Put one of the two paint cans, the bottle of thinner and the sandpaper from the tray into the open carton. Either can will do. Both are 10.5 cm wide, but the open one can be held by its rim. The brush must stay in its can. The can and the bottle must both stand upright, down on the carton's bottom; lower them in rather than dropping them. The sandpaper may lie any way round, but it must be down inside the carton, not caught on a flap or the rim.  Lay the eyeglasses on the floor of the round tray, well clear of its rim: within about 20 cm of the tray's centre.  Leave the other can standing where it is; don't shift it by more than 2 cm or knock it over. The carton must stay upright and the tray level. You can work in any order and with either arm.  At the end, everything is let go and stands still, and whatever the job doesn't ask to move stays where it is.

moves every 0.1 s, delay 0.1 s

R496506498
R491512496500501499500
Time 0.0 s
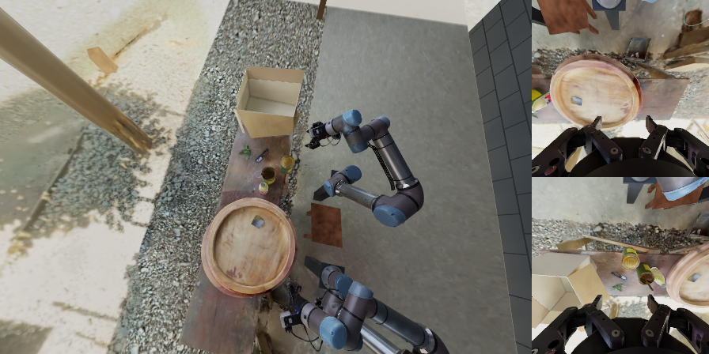C573 R558740380451586512481503402088 L518744179453587510479500402087

R481525492499502498500
R473536488498504497500
R463551483497506495500
R454562479497508493500
R448571476496510491460
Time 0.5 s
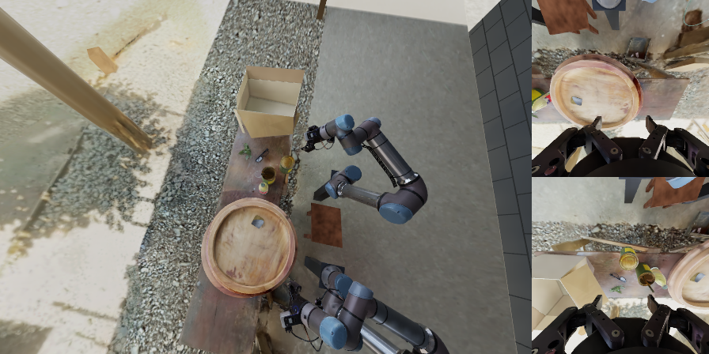C573 R552748378453587512479502402088 L518744179453587510479500402087

R444576474495512490460
R441579472495513489460
R440581471495514489490
R441581471495514489465
R442581471495513489482
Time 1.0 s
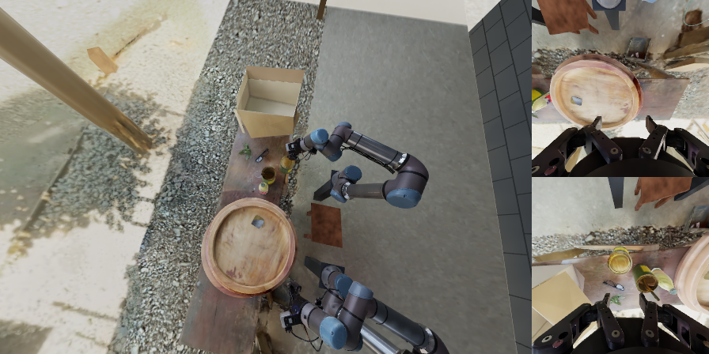C573 R537768371463592513468500405060 L518744179453587510479500402087

R447574473496511490495
R451566476497510492495
R459554480498507494500
R466544484498506496500
R474533488499504497500
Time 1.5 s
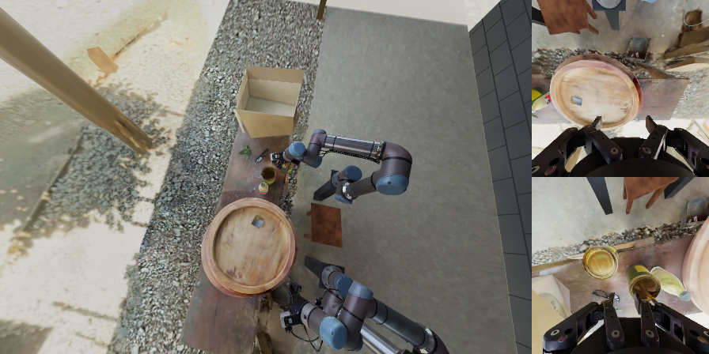C573 R520792363475596512456500410042 L518744179453587510479500402087

R480525491499503498500
R487516494
R492510497
R495505498
R497502499
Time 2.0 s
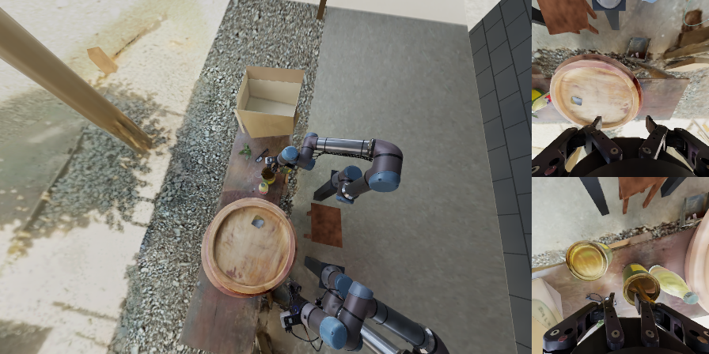C573 R514799360477597512454500411042 L518744179453587510479500402087

R498501500
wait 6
R499507501
R497514501
R494527503
R493540504
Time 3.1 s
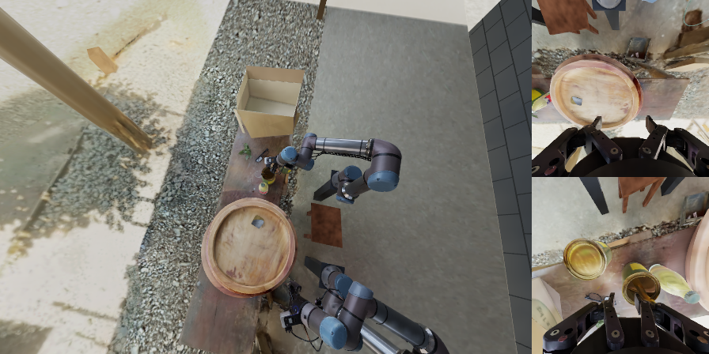C573 R513800360477597512453500412042 L518744179453587510479500402087

R492545505
R492547505
R493542505
R494537504
R495529503
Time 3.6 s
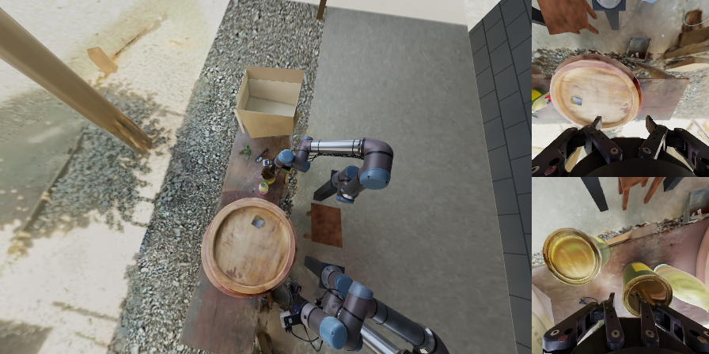C573 R510812362477597512453500412042 L518744179453587510479500402087

R497523502
R498515501500500500460
R500509501500500500460
R501504500500500500460
hold
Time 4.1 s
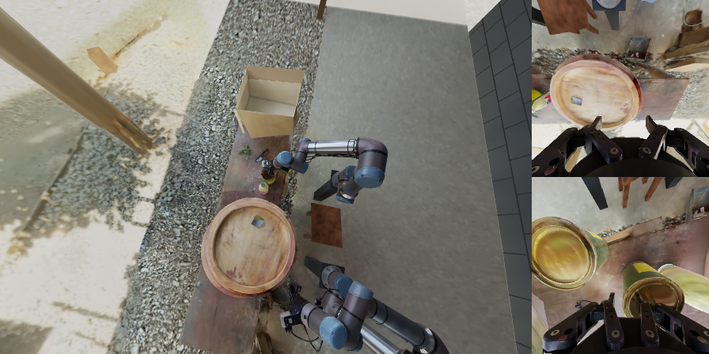C573 R509818362477597512453500412037 L518744179453587510479500402087

R501500500500500499470
R501499500500500499485
R501492501500500499495
R501485502500500500495
R500476508500500500495
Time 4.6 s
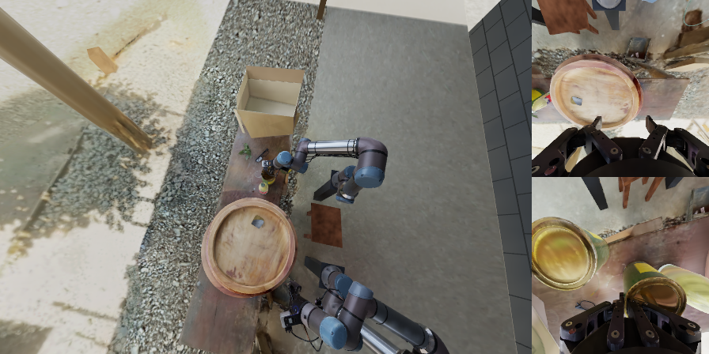C573 R509818363477597512453500412006 L518744179453587510479500402087

R499467514
R499466518
R499467520
R499475516
R500483511
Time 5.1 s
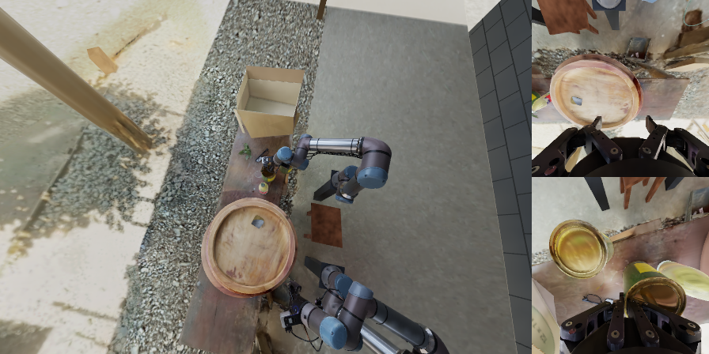C573 R509810366477597512453500412006 L518744179453587510479500402087

R500490506
R500495503
R500497501
R500498501
hold
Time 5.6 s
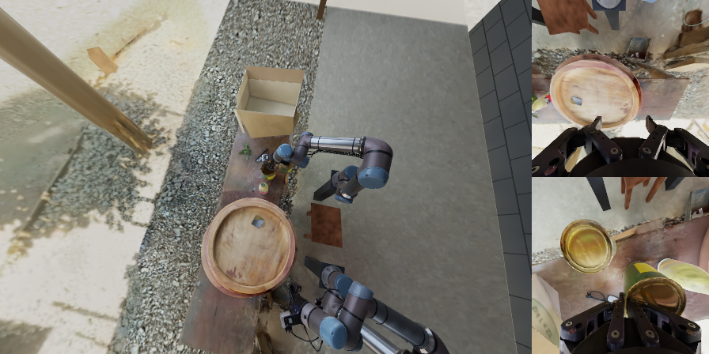C573 R509807369477597512453500412006 L518744179453587510479500402087

hold
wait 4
R499496504
R499491508
R497480519500501500495
R496470529500503500495
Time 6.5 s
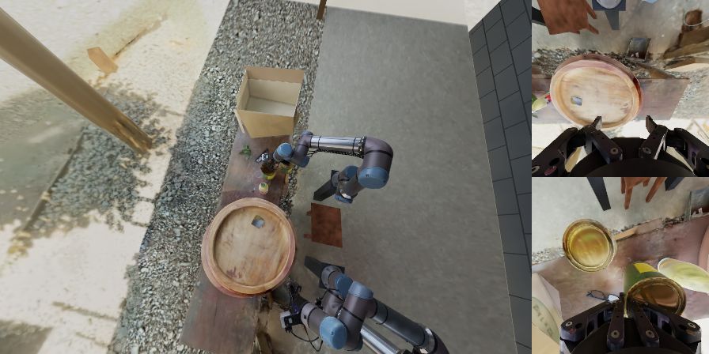C573 R509806370477597512453500412006 L518744179453587510479500402087

R495456544500504500495
R494446555500506500495
R493439564500507500495
R493435570500508500495
R493434574500509500495
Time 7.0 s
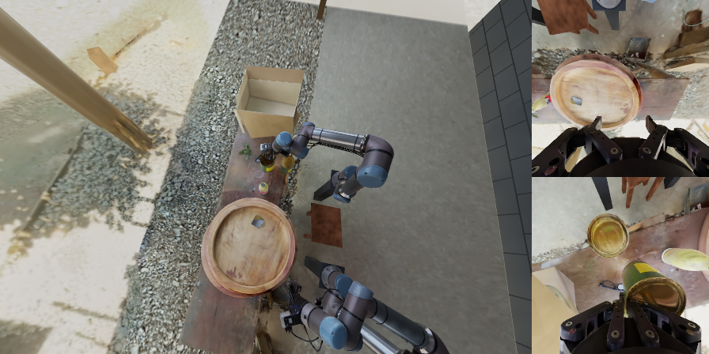C573 R507792383478597513449500414006 L518744179453587510479500402087

R494434576500510500495
R495436579500511500495
R495438580500512500495
R496440583500512500495
R497443584499512500495
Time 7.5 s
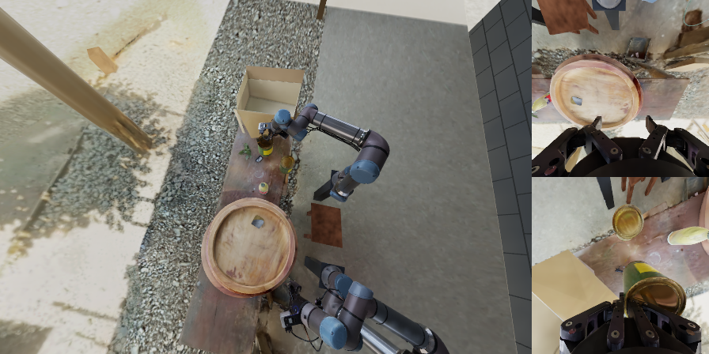C573 R505772406479597516440500420006 L518744179453587510479500402087

R498446586499513500495
R498449588499513500495
R499454591500513500495
R500458593500514500495
R501464595500514499495
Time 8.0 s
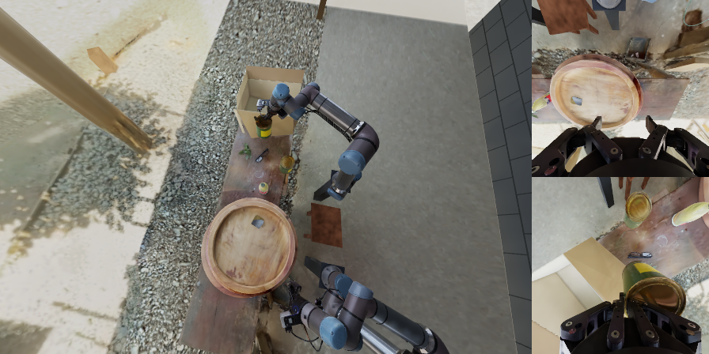C573 R504756432481597518430499428006 L518744179453587510479500402087

R502469597500514499495
R503478599500514499495
R503486601500514500495
R503499601500514500495
R503509601500514500495
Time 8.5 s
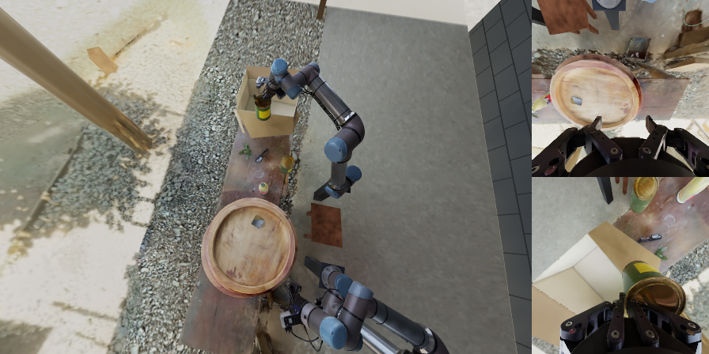C573 R504747461484597520421500439006 L518744179453587510479500402087

R503525598500514500495
R502537594500514500495
R501551587500513499495
R499562580500513499495
R498573571500512499495
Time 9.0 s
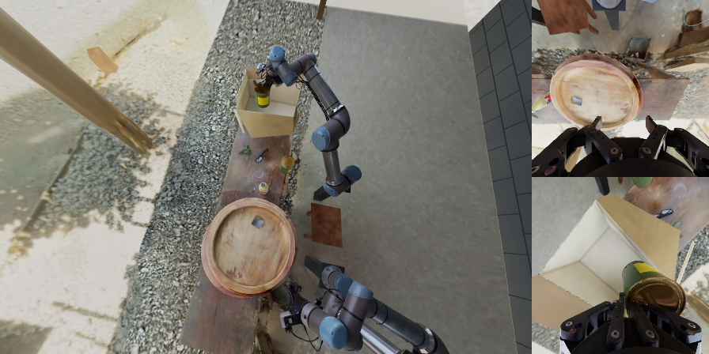C573 R504754490487597522413500451006 L518744179453587510479500402087

R496580564500512500495
R495587555500512500495
R494591549500511500495
R494595542500510500495
R494599537499510500495
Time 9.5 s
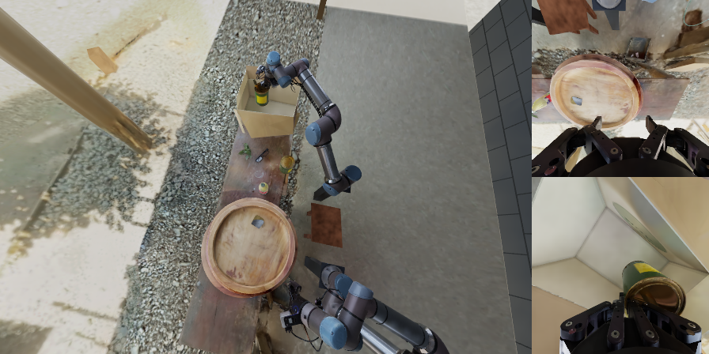C573 R502777509490597524407500462006 L518744179453587510479500402087

R494597532500509500495
R494594528500508500495
R496582522500506499495
R497571517500504499495
R498554511
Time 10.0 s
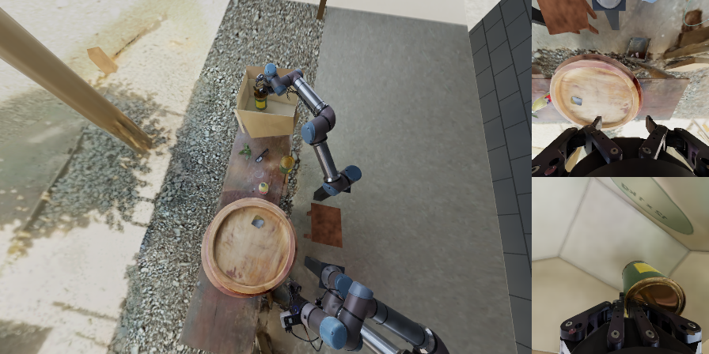C573 R500804518492596525405499470006 L518744179453587510479500402087

R499540507
R500529504
R501521502
R501515501
R501511500
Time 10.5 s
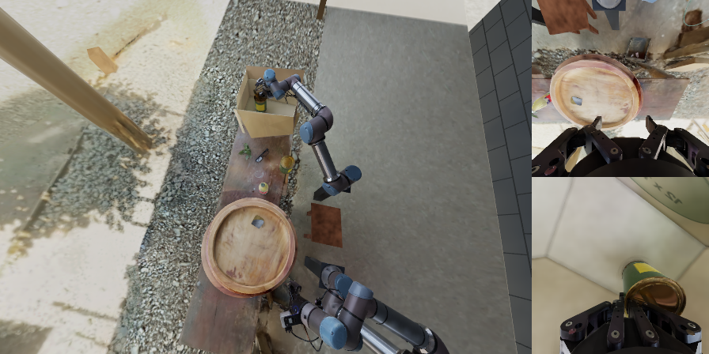C573 R500815520492596525404500472006 L518744179453587510479500402087

R501508500499501500529
R501506500499501500529
R501504500499500500529
R500504500499500500529
R500503500500500500520
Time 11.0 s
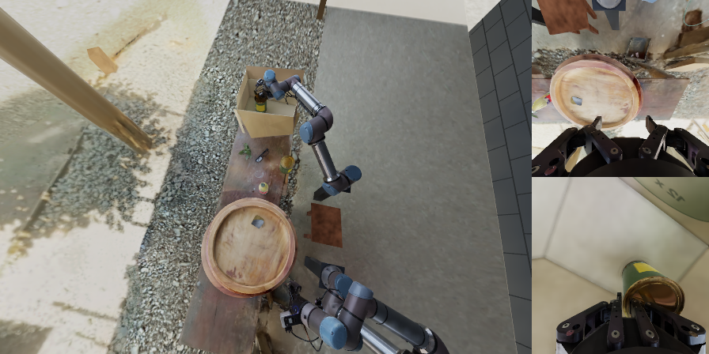C573 R500817521492597525404500472023 L518744179453587510479500402087

R500502500
hold
hold
hold
hold
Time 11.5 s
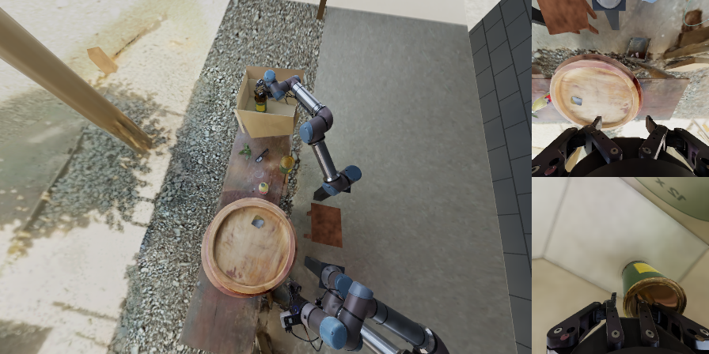C573 R500818521492597525404500472035 L518744179453587510479500402087

hold
hold
R500498500
R500498500
hold
hold
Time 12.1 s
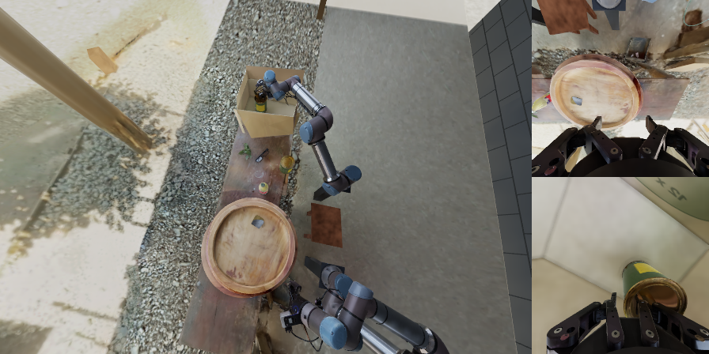C573 R500818521493597525404500472035 L518744179453587510479500402087

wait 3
R500494499
R500488498
R500475491
R500462484
R499448467
R498439452
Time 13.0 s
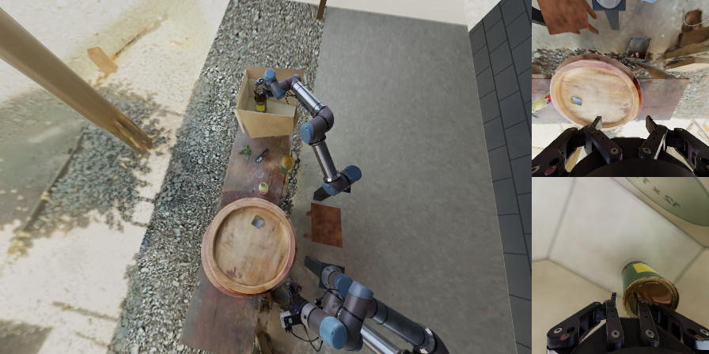C573 R500812519492597525404500472035 L518744179453587510479500402087

R498435436
R497432425
R497435416500499499500
R496438410
R496445404500498500500
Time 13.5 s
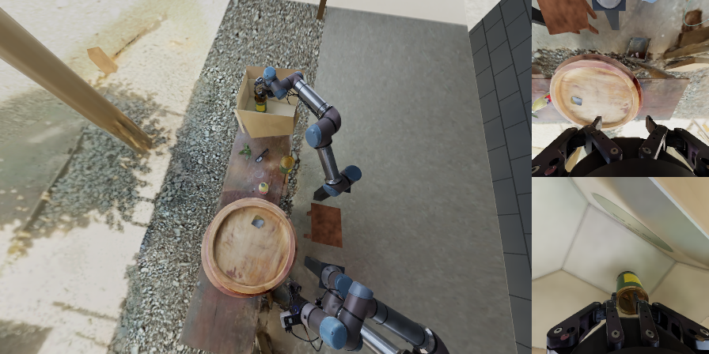C573 R499793500492597525404500472035 L518744179453587510479500402087

R496451400
R497460396499498500524
R497467393499498500524
R497477391500498500524
R497484390500498500524
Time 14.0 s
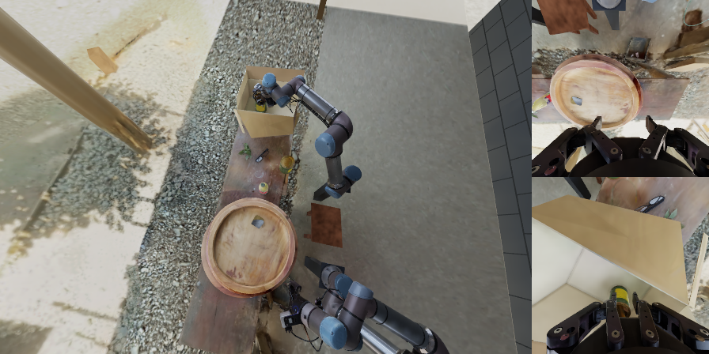C573 R498778470492597525405500470040 L518744179453587510479500402087

R497492389500498500513
R497498388
R497504388500498500500
R498508388
R498512389500498500500
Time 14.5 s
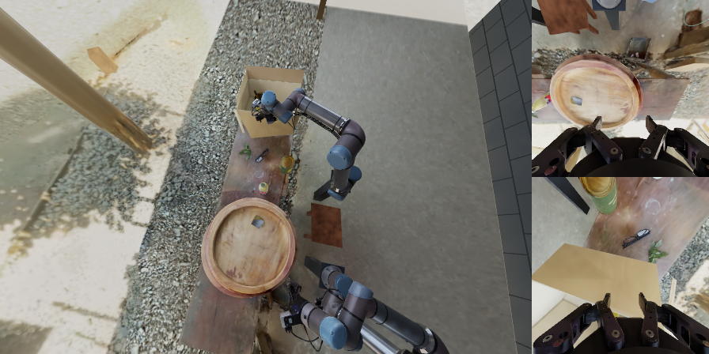C573 R497776436491597524405499468059 L518744179453587510479500402087

R498514389
R498515389500498499500
R498516389500497499500
R498517389
R498517389
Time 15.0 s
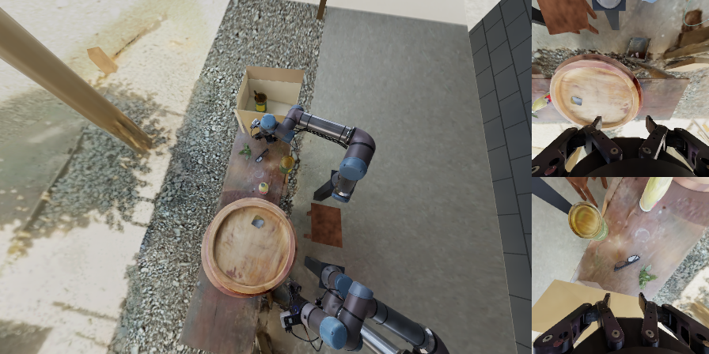C573 R496780403491597524406500466059 L518744179453587510479500402087

R498517389500498500500
R499517389
R499517389500498500500
R499516389
R499515390
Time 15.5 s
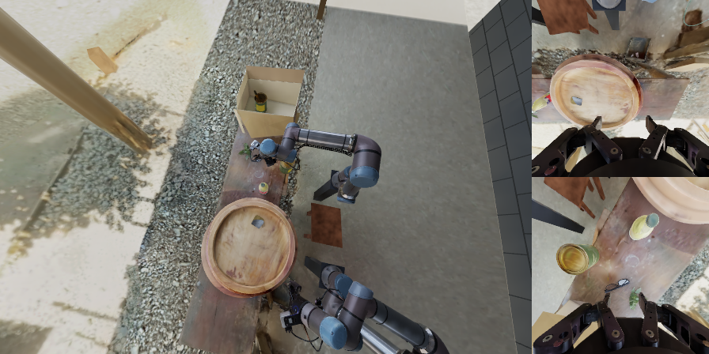C573 R495785369491597524407500464059 L518744179453587510479500402087

R499514392500498500500
R499514401
R500513410
R499510427
R499507441
